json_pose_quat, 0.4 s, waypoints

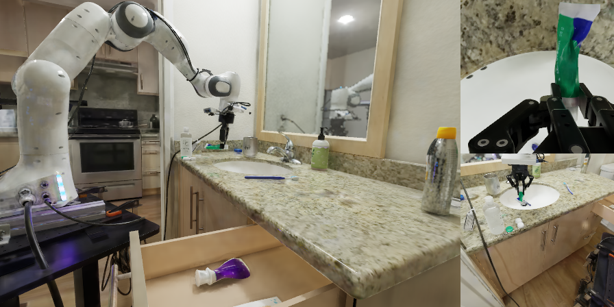R 661 -129 76, -6 12 -99, 87 49 1, 24. Camera -207 -820 192, 80 59 -14, 60 -80 3
{"arm": {"position": [0.661, -0.129, 0.076], "rotation": [0.056, -0.502, -0.862, -0.037], "gripper": 0.024}}

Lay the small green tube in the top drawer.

{"arm": {"position": [0.535, -0.251, 0.086], "rotation": [0.054, -0.439, -0.897, -0.025], "gripper": 0.000}}
